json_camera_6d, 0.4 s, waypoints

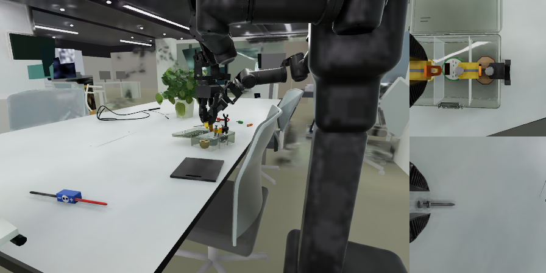R 7 -95 1268, -68 73 2, -26 -26 93, 27. L 14 -60 906, 2 96 28, 73 17 -66, 24. Camera 297, -1 -96 -28
{"right": {"position": [0.007, -0.095, 1.268], "rotation": [-0.688, -0.626, -0.367, -0.259, -0.261, 0.930], "gripper": 0.027}, "left": {"position": [0.014, -0.060, 0.906], "rotation": [0.684, -0.217, 0.697, 0.729, 0.172, -0.662], "gripper": 0.024}}

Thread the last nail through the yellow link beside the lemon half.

{"right": {"position": [0.007, -0.090, 1.275], "rotation": [-0.691, -0.630, -0.356, -0.242, -0.262, 0.934], "gripper": 0.027}, "left": {"position": [0.014, -0.060, 0.906], "rotation": [0.684, -0.219, 0.696, 0.729, 0.171, -0.663], "gripper": 0.012}}
